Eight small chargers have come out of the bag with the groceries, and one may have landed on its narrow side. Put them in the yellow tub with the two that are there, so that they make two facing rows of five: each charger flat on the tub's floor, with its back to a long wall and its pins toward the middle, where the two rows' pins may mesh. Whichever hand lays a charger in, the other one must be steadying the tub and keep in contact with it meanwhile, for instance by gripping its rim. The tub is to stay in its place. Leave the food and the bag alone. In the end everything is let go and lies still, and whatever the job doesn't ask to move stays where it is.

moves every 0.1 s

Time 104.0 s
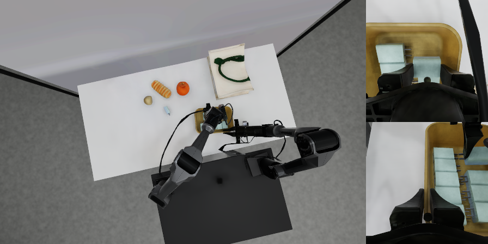C586 R564708248421561496490494599008 L537711274498600509490491599047

L501497502
L500497501
L500497501
L500498501
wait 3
L500503501
L501506502
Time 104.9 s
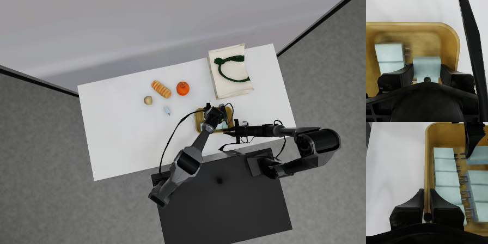C586 R564708248421561496490494599008 L538711274499600510490490599047

L501509502
L501513501
L501516500
L502516500
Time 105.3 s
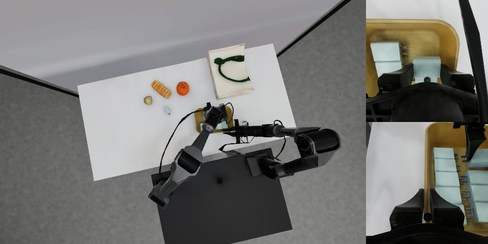C586 R564708248421561496490494599008 L538712275499599510490490599047

L502515499
L502514499
L503513498
L503512498
